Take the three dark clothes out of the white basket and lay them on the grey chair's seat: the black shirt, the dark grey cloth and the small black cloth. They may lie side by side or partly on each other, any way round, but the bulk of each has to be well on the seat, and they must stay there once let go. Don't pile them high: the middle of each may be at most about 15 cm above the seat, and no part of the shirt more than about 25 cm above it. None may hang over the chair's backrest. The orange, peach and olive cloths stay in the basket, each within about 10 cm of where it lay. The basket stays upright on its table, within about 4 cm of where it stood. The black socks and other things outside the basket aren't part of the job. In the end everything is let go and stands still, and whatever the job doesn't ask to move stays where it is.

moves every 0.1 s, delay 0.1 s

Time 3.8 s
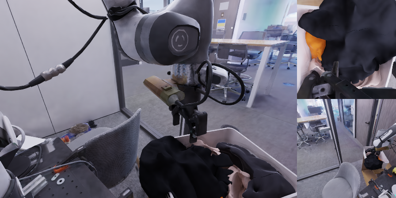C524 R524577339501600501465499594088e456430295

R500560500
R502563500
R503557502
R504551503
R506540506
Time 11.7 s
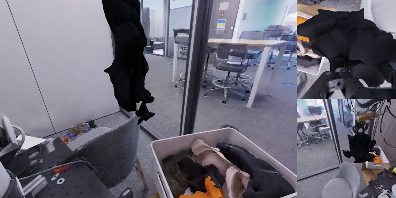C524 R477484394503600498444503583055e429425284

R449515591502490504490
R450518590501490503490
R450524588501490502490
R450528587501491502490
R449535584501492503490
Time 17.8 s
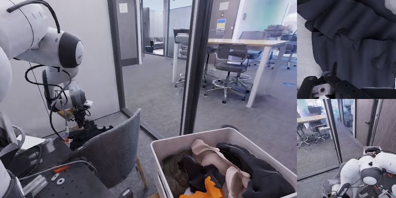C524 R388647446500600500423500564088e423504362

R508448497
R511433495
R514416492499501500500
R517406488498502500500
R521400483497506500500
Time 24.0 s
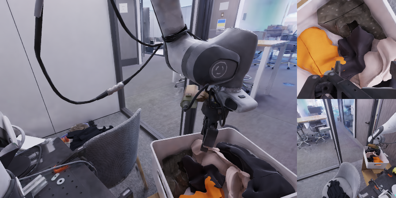C524 R543595348488599504534500594082e478447309

R501566509500502501500
R502564510
R502561510
R502553508
R502547507
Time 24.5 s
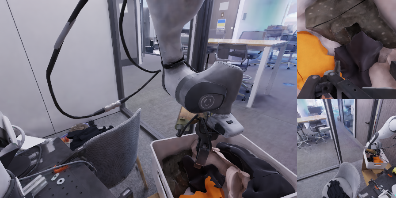C524 R541615349487599504535501594082e486457315

R502537506
R503530505
R503520504
R504513503
R503508503501500501460
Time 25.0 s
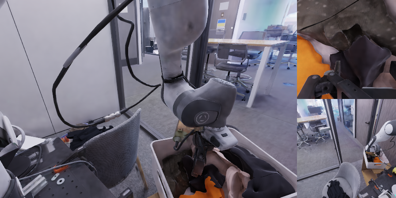C524 R541623350487599504535501594082e490463317

R503506502501500501460
R502506502501501501460
R501506502501501501460
R501507501501500501460
R500506499500500501460
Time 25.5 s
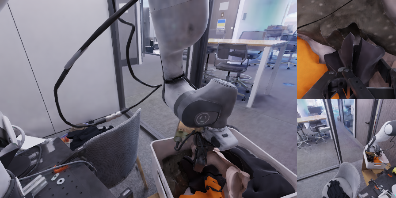C524 R542623352488599505536499593043e490464317

R498507495499500501460
R498506495499500501460
R498505495499500501460
R498505495
R498505495
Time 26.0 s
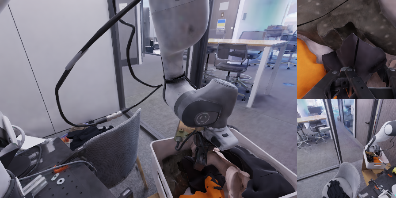C524 R542623352487599506536499593041e490463317

R498505495
R498505495
R498498495
R499490495
R499476494
R500463494
R500444494
R499428495
R497411496
R494401495
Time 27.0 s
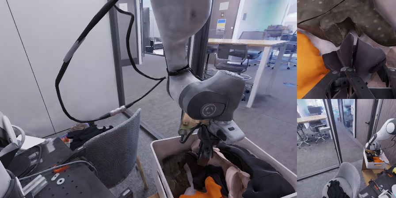C524 R546608352486599507536499593041e484455313

R490398496497493497490
R486399498496489493490
R480409502495487491490
R475418506495486491490
R473431508496488492490
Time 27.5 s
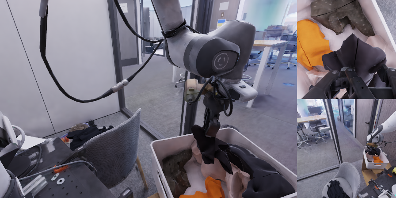C524 R546579355493600503520498598041e471441307

R474440508496490493490
R477451505497494494490
R480458504497496495490
R484470499497499497490
R487478496497501498490
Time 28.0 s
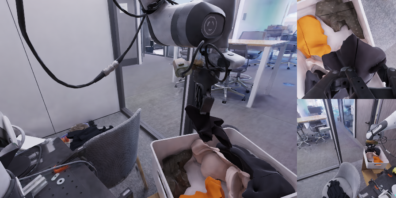C524 R541567359498600502510498600041e462434303

R490484494498502498490
R491486494498502498490
R492486494498502498490
R492486495498502498490
R493486496498502498490
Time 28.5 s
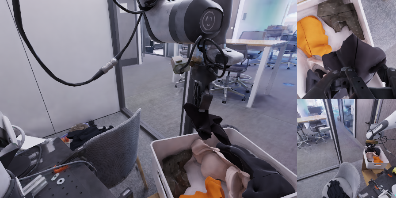C524 R540565358499600500510500599041e460433301

R494489498
R496493498
R498498499
hold
R502503500
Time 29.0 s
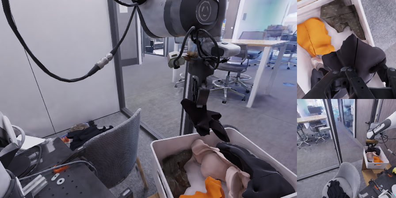C524 R538562357500600500511500599041e457431299

R503503501
R503503502
R503503502
R503503502
R503502502
R503502502
R503501502
R504500503
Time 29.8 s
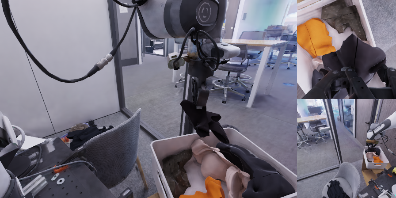C524 R538563357499600499511501599041e457432300

R493500512501499499490
R481500522501497499490
R465501535502495499490
R453501544502494499490
R440502551503491499490
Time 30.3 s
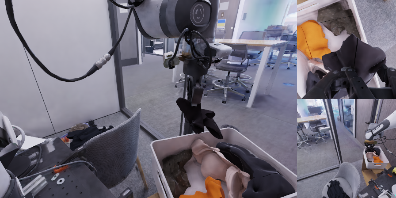C524 R530563368499600500506501600041e456432302

R432502554504489498490
R427501556505487498490
R425500556505486497490
R425499556506485497490
R426498555506484497490
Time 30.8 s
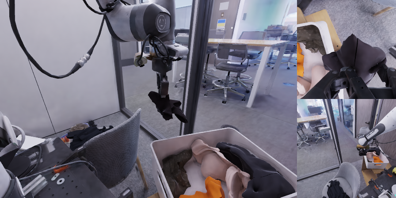C524 R503564392500600504487496599041e451432307

R427500555506483497490
R428503555506482498490
R429508555506482498490
R429512557506481498490
R430515559506481498490
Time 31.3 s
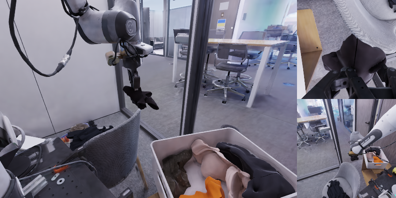C524 R474566412501599510462491592041e446433314

R429518561505481498490
R429522561505482499490
R428525560505482499490
R428530558506483499490
R427534556506483499490
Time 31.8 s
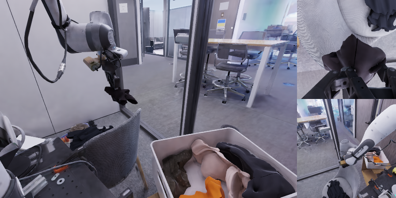C524 R448572430501599515442488581041e443440326

R428541553505485500490
R429546551505485500490
R435556548505487500490
R440564546505488500490
R450575542504491500490
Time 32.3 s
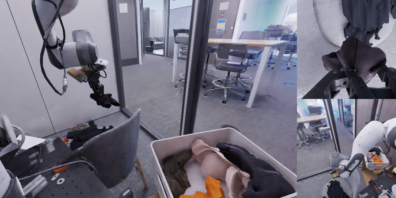C524 R418591446498598519426485565041e436457344

R457582540503494500490
R466588538503497500490
R472592536503499500490
R479592533503500500490
R484590530503501500490
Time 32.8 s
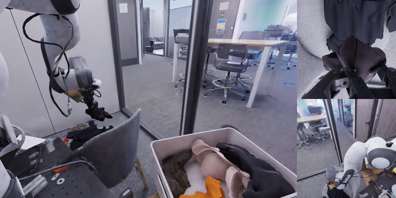C524 R405623454497598519422486561040e429483358

R489583528504501500490
R492576526504501500490
R494566523504501501490
R495557521504502501490
R497546519503501501490
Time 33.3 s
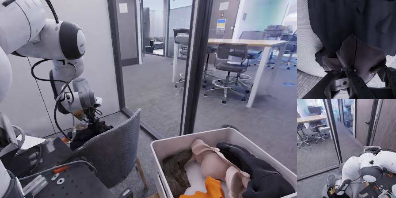C524 R402650458497598520422485561040e425508362

R497538516
R498524513502501500535
R499515507500500500535
R499510502499500500535
R500506499499500500527
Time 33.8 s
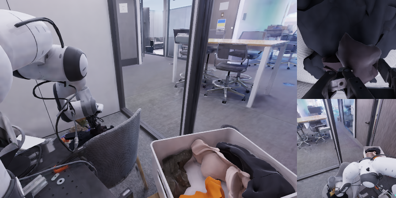C524 R401656462497597523423483561058e424520361

R501504498498500501517
R502504497498500501507
R502503497
R501503498
R501502498
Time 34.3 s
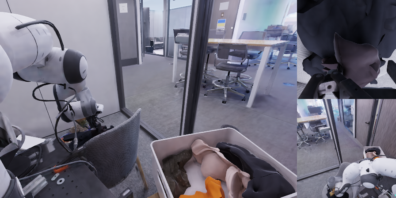C524 R401657462497597522423484562075e423522361

hold
hold
hold
hold
hold
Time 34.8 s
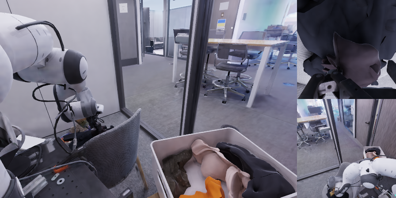C524 R401658462497598522423484561075e423522361

hold
hold
hold
hold
hold
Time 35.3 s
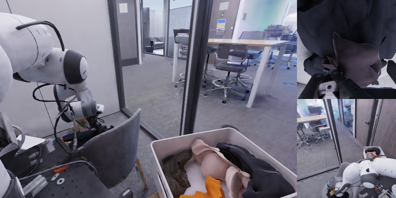C524 R402658462497598522423484562075e424522361

hold
hold
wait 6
R502485496
R504471492
R507450486
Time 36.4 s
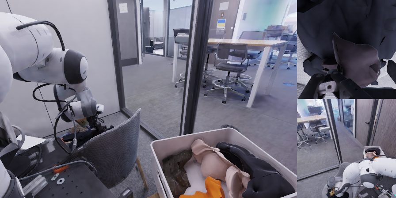C524 R401657462497598522423483562075e424518361

R510432481
R514415473
R517403466499500498500
R520396459498498497500
R521394455498496496500
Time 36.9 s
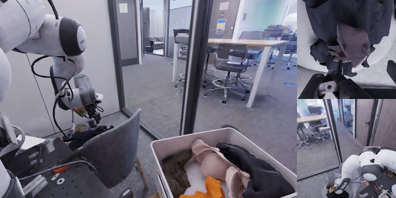C524 R404627460496597523422483560075e427490359

R524395451497494495500
R526397448496492494500
R532402444495491494500
R537405443495490494500
R546413440496489493505
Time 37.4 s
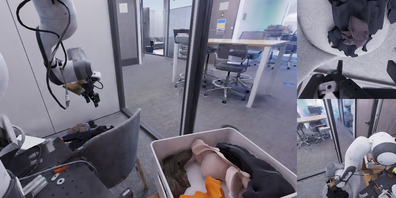C524 R412596449499598519416488553075e432461348

R553419438496489493505
R562430436496489493505
R567439434496489493500
R572450434497488493500
R574459434497488493500
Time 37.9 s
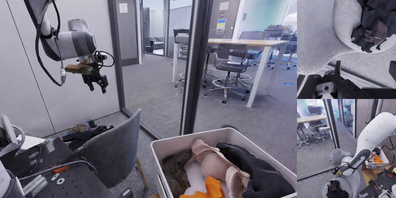C524 R435572431505599515408499539081e439440327

R575470435497488493500
R576477437497488494500
R577483440497488494500
R579486442497488494500
R580487444498488493505
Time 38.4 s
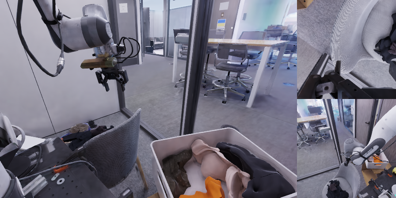C524 R468566407511599509402509520081e443431309

R580488447499487493505
R580487449500487493505
R581487451501487492500
R582488452501487492500
R582488452501487491500
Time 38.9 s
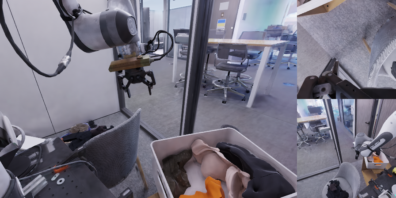C524 R499565386516599506401516503087e446429301

R582488453501487491500
R583489453501487491500
R583489454501488492500
R584489454501488492500
R586492456501489492500
